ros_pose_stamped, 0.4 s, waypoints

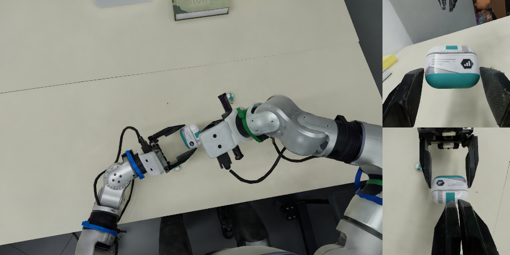R 287 -5 173, 15 58 -80, 89 26 36, 0. L 295 36 113, 30 -96 -1, -89 -27 -36, 53. Camera 157 56 747, 25 -6 -97, -20 -98 0
right_pose: {position: {x: 0.2869, y: -0.0047, z: 0.1733}, orientation: {x: -0.528, y: -0.788, z: -0.299, w: 0.103}}
right_gripper: {position: 0.0000}
left_pose: {position: {x: 0.2947, y: 0.0358, z: 0.1133}, orientation: {x: 0.484, y: -0.520, z: 0.634, w: 0.305}}
left_gripper: {position: 0.0533}

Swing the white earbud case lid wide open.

right_pose: {position: {x: 0.2855, y: -0.0030, z: 0.1718}, orientation: {x: -0.523, y: -0.792, z: -0.298, w: 0.103}}
left_pose: {position: {x: 0.2954, y: 0.0367, z: 0.1136}, orientation: {x: 0.484, y: -0.521, z: 0.635, w: 0.302}}
left_gripper: {position: 0.0129}
